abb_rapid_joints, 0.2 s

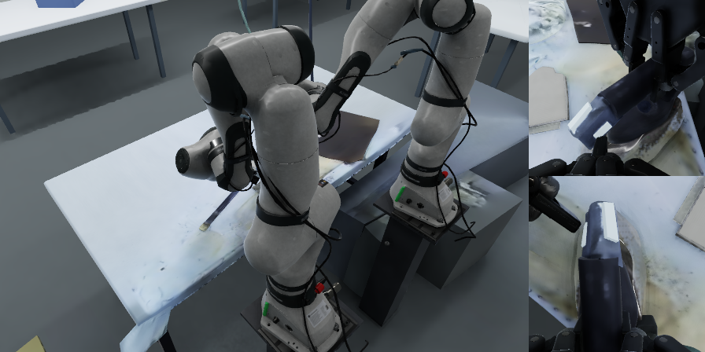R joints 8 4 32 -147 -3 148 0, 337 -14 100, -2 -1 -100, 68 -73 0, 33. L joints 8 9 -19 -150 -83 133 152, 385 73 100, 2 -78 -62, -100 -2 -1, 0. Camera -326 682 950, 55 -49 -68, -67 -74 0
T_ROB_R: MoveAbsJ [7.9,3.8,32.2,-146.8,-3.5,148.5,-0.3], vmax, fine, tool0;
T_ROB_R: g_MoveTo 33.1;
T_ROB_L: MoveAbsJ [8.5,8.7,-19.3,-150.3,-83.1,132.7,151.9], vmax, fine, tool0;
T_ROB_L: g_MoveTo 0.0;

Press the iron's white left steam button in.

T_ROB_R: MoveAbsJ [8.2,2.8,32.5,-148.0,-3.2,150.3,0.7], vmax, fine, tool0;
T_ROB_R: g_MoveTo 0.3;
T_ROB_L: MoveAbsJ [10.5,2.4,-16.7,-151.6,-74.5,128.6,145.5], vmax, fine, tool0;
T_ROB_L: g_MoveTo 0.4;
